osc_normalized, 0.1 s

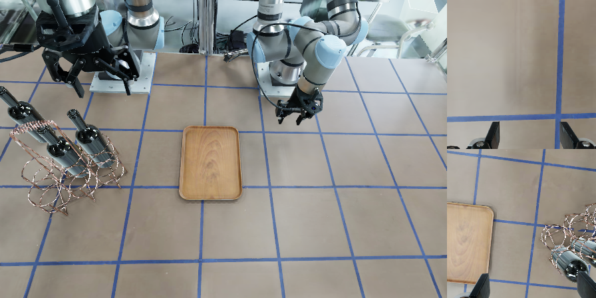R 516 -199 431, 9 -1 -100, 14 -99 2, 88. L 343 306 117, 2 -7 -100, 1 -100 7, 64. Camera 872 11 825, -50 6 -86, 2 100 6

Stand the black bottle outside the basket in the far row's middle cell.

[0.000, 0.000, 0.000, 0.000, 0.000, 0.000, -1.00, -0.009, 0.003, -0.001, 0.004, 0.000, 0.000, -0.47]
